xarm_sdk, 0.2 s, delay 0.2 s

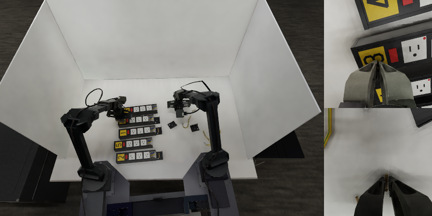R 413 -178 12, -2 0 -100, 6 100 0, 4. L 351 194 56, -1 0 -100, -24 -97 0, 0. Camera -155 -35 1071, 49 -3 -87, -10 -99 -2
right.set_servo_cartesian([413.4, -178.2, 12.1, -179.9, -1.1, 176.7])
right.set_gripper_position(44)
left.set_servo_cartesian([350.8, 194.3, 56.3, 179.7, 0.8, -14.1])
left.set_gripper_position(0)

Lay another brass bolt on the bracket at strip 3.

right.set_servo_cartesian([396.1, -120.0, 60.6, -184.6, -0.9, 177.6])
right.set_gripper_position(0)
left.set_servo_cartesian([357.9, 195.4, 54.3, 179.8, -0.2, -13.9])
